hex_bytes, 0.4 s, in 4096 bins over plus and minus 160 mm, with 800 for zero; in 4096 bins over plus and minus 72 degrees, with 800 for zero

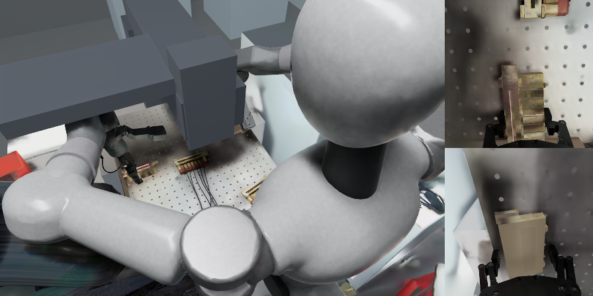R 41 795 821, 2 99 16, -91 8 -40, 70. L -281 798 571, 16 98 7, 42 0 -91, 53. Camera 816, 0 76 65, 100 0 0

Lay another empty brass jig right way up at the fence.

8008008008008008009747F87FA7FE8038027F6009
